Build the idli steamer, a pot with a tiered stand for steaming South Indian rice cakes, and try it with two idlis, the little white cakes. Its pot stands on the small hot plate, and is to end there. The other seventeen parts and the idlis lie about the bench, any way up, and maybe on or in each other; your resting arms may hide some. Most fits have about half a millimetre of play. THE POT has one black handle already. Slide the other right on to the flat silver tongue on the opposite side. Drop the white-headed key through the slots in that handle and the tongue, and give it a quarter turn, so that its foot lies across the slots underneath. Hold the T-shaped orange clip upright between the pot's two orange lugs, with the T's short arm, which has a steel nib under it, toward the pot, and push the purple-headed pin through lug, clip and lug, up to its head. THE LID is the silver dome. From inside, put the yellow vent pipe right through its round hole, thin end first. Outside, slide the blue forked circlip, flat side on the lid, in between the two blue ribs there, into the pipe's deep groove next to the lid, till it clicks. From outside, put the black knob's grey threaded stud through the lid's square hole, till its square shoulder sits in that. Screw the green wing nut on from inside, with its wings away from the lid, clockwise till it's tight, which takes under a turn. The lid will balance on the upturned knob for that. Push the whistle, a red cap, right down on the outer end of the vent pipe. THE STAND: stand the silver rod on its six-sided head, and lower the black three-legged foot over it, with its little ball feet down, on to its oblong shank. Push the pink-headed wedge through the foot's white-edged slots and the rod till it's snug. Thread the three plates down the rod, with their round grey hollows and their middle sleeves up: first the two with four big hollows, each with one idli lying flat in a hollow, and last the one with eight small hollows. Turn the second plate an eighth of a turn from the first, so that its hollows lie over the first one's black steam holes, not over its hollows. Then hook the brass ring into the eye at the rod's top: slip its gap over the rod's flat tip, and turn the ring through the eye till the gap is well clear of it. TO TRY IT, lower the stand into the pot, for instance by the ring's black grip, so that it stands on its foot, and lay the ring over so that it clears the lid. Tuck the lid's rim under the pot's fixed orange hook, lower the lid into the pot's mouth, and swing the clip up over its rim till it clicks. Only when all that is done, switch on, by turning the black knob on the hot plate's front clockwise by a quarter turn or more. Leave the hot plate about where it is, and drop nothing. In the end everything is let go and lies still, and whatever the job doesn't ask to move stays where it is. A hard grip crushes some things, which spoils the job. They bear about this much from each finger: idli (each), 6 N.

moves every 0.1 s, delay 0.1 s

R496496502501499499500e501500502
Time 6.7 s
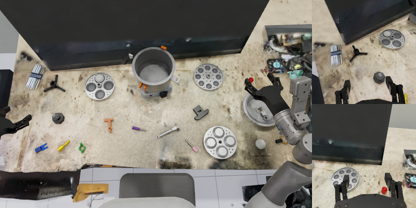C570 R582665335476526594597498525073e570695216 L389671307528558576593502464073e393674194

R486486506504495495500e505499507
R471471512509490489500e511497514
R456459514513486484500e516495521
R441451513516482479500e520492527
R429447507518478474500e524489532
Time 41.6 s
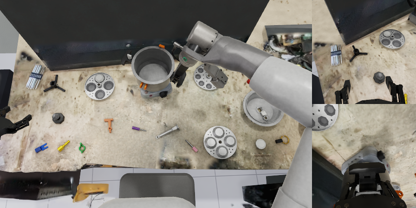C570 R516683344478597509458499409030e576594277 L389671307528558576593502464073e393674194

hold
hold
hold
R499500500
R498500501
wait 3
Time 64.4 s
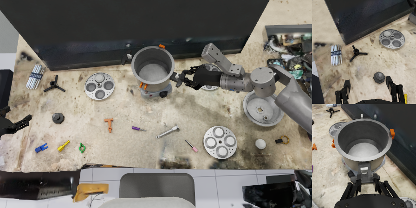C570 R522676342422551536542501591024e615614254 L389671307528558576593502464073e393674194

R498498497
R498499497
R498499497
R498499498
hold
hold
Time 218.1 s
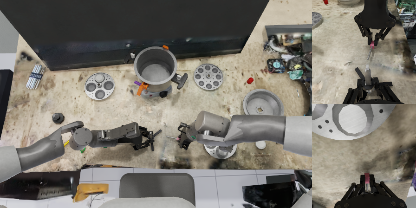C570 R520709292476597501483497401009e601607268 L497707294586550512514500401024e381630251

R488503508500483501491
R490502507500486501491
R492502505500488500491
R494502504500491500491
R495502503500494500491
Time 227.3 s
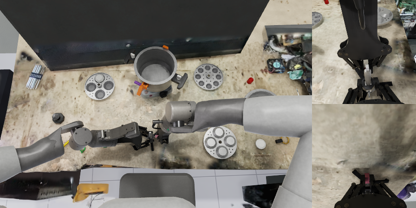C570 R501710295477597494514497401009e582605279 L496707294586550513515500401024e381630251

R496499499
R496499499
R496499499
R496499499
R496499499
R496499499
R496499499
R496499499
R496499499
R496499499
R496499499
R496499499
R496499499
R496499499
R495499499
R495499499
R495500499
R495500499
R495499499
R495499499
R495499499
R495499499
R495499499
R495500498
R495500498
R495499499
R495499499
R495499498
R495499498
R495500499
R495500499
R496499498
R497499498
R498500499
R499500499
R500499499
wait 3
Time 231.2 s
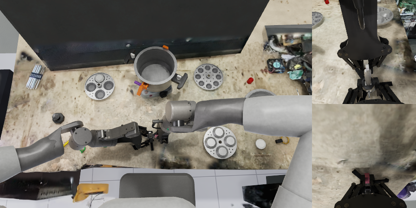C570 R501710295476597494514497401009e582605279 L496707294586550513515500401024e381630251

hold
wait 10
R500500500500500500514
R500500500500500500506
hold
R504504499
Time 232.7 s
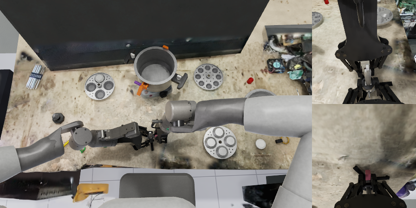C570 R500709295475597494515498401015e582605279 L496707294586550512515500401024e381630251

R504503499
R503503499
R502502499
R502497500
R502493500
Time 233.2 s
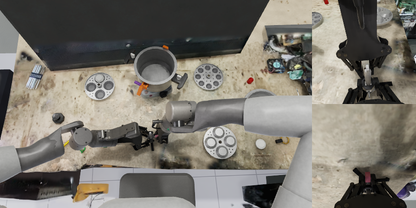C570 R501710295476597494515497401015e583604279 L496707294586550512514500401024e381630251

R504484501
R505478502
R503481503
R502486502
R501493501
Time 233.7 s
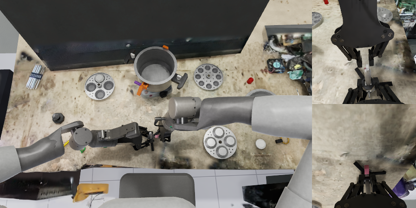C570 R503702295476597494515497401015e585601277 L496707294586550512514500401024e381630251

R500496501
hold
hold
L500500500500500500514
L500500500500500500509
L500500500500500500507
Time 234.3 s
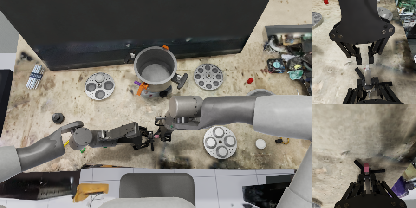C570 R503701295476597494515497401015e585600276 L496708294586550512514499401032e381630251

hold
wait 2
L496497500
L492495500
L489494500
L487493500
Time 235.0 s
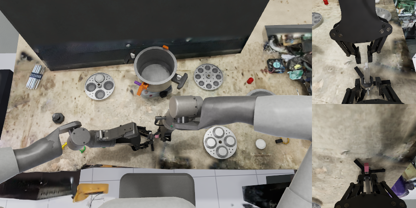C570 R503701295476597494515497401015e585600276 L494706293586550512514499401032e379629248

L486493500
L488493500
L489494500
L490494500
L493497501
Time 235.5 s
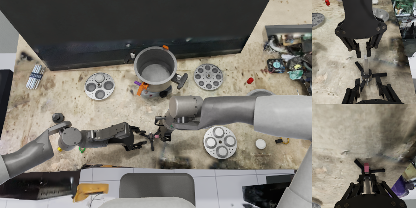C570 R503701295476597494515497401015e585600276 L489703292586550512514499401032e377628243

L497499500
hold
hold
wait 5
R504498494
R507495488
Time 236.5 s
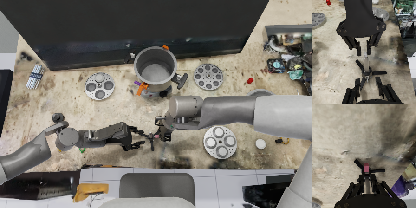C570 R503701294476597494515497401015e588600275 L488702292586550512514500401032e376627241

R514491482499503501540
R519488477498506502540
R519491480496511505540
R516494486494514507526
R516496489493515507514
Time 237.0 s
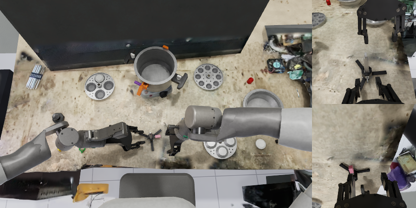C570 R511696285468595492500492400067e600601266 L488702292586550512514500401032e376627241

R516498490492516507505
R516498490492516508500
R517499491492516508500
R518499491492517508500
R518499491492517507500
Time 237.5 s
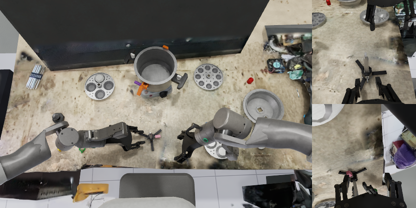C570 R519695280453588490475476406071e615608251 L488702292586550512514500401032e376627241

R518499492492516507500
R519500492492516507500
R520500492492517508500
R520499493492517508500
R520499494492517508500
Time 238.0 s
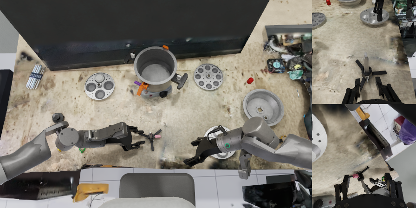C570 R529694276439579494453459422071e625618230 L488702292586550512514500401032e376627241

R519500494492516507500
R520500494492517507500
R520500495492517508500
R520501495492517508500
R520502497492517508500
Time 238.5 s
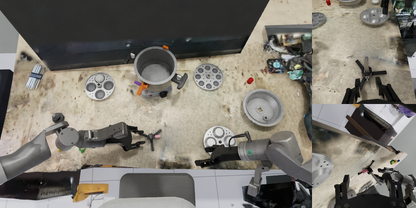C570 R538693273429570503441442444071e627627207 L488702292586550512514500401032e376627241

R521502498492517508500e493506464
R523503499492517507500e492500468
R524505499491517507500
R523505500491518507500
R523505501492518507500
